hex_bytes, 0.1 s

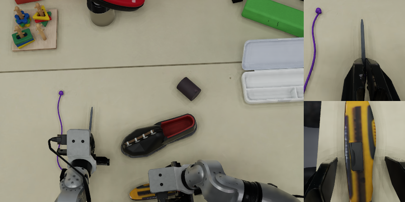R 30 912 129, -51 85 -8, -13 1 99, 57. L -154 893 250, 3 57 82, 100 -1 -2, 5. Camera 930, 0 93 36, 100 0 0

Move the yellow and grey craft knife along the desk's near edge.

8008008008008008004D58047FC7FE80E80D7FBFFF
